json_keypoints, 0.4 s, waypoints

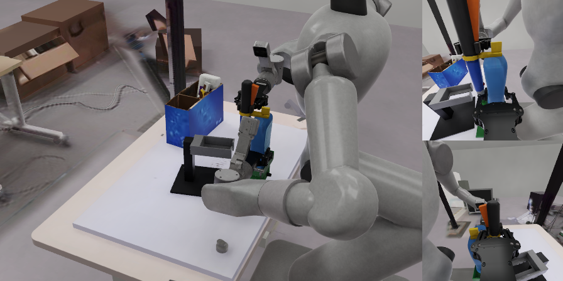R 227 53 314, -3 100 0, 100 3 1, 29. L 177 78 198, 4 -99 -16, -100 -4 -1, 47. Camera -165 1132 935, 35 -76 -54, -91 -42 0
{"right": {"points": [230.2, -66.9, 314.8, 202.4, 52.4, 314.3, 251.2, 53.8, 314.6]}, "left": {"points": [172.2, 196.6, 217.3, 143.6, 77.1, 197.6, 210.1, 79.6, 198.1]}}

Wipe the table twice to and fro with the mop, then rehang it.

{"right": {"points": [215.6, -14.2, 315.2, 201.6, 105.4, 315.9, 221.6, 106.1, 315.8]}, "left": {"points": [159.2, 248.0, 216.5, 151.9, 129.4, 196.1, 174.3, 130.1, 196.2]}}
